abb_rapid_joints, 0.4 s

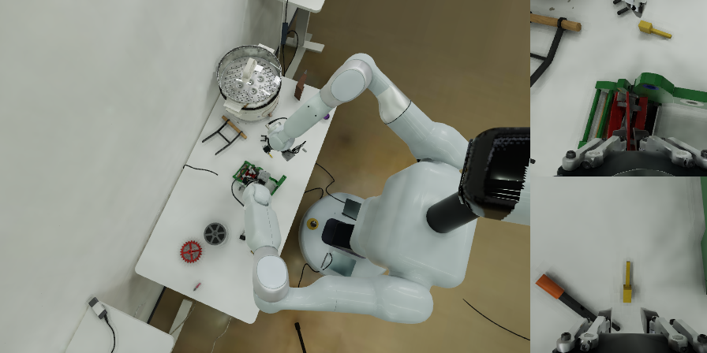R joints 45 74 -124 86 10 -3 -34, 543 -204 69, 22 -13 -97, 51 86 0, 33. L joints -31 -72 101 -81 -62 21 12, 562 -29 81, 28 -37 -89, -95 1 -31, 10. Camera 390 213 1336, 9 -21 -97, -93 -37 0
T_ROB_R: MoveAbsJ [45.1,74.0,-124.3,85.8,10.2,-3.1,-33.8], vmax, fine, tool0;
T_ROB_R: g_MoveTo 33.1;
T_ROB_L: MoveAbsJ [-30.8,-71.8,100.6,-81.3,-61.7,21.2,11.7], vmax, fine, tool0;
T_ROB_L: g_MoveTo 9.8;

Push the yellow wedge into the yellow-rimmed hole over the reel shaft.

T_ROB_R: MoveAbsJ [43.4,74.0,-123.7,84.6,9.7,-3.5,-33.7], vmax, fine, tool0;
T_ROB_R: g_MoveTo 33.4;
T_ROB_L: g_MoveTo 8.3;
